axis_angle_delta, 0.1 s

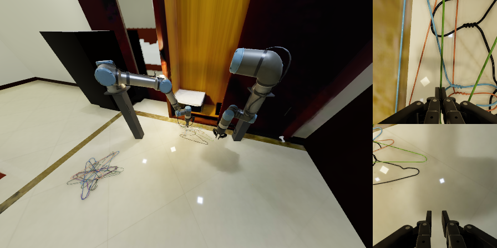R -233 -292 293, 10 4 -99, -51 -85 -8, 20. L 151 4 57, 0 0 -100, -99 15 0, 4. Camera -891 -8 1075, 73 2 -68, 3 -100 0

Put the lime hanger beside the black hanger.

right position: 0.0 0.0 0.0; rotation: -0.69 -0.15 0.71 0.1; gripper: 2.0
left position: 0.0 -0.2 0.1; rotation: -0.93 -0.30 -0.19 0.2; gripper: 0.0
